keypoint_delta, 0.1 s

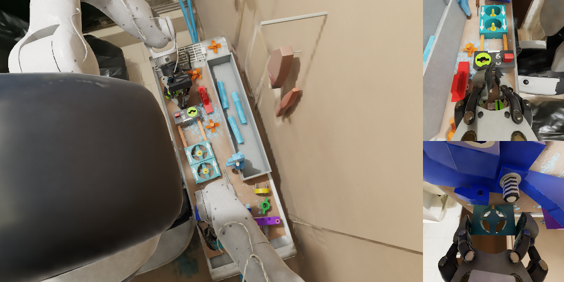R 45 1028 -115, 12 88 -46, 96 0 27, 101. L -97 1012 310, 29 49 -82, -94 0 -33, 0. Camera 1056, 0 98 19, 100 0 0

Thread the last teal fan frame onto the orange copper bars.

R501501500539499510463498490 L500500500
